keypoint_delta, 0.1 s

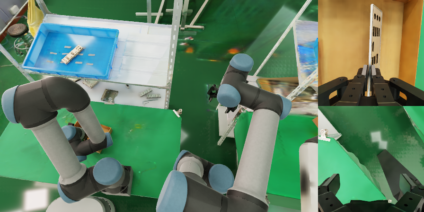R 311 754 458, 1 100 -2, 71 -3 -71, 85. L -428 1126 449, 2 94 34, 29 -33 90, 4. Camera 1311, 2 86 51, 100 -3 0

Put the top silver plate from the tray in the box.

R500500500 L501518497499500498501497506
